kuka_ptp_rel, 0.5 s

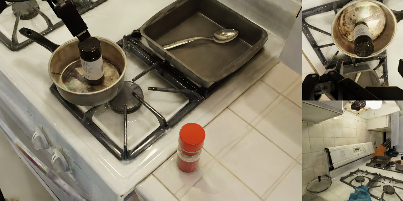R joints 6 -19 -12 -150 -5 147 2, 478 -46 188, 27 -1 -96, 5 100 1, 89. Camera 325 -544 659, 31 49 -82, 85 -53 0

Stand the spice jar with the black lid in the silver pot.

PTP_REL {A1 -0.16, A2 -0.06, A3 0.22, A4 0.09, A5 0.15, A6 -0.14, A7 -0.07}
GRIP(88.8)
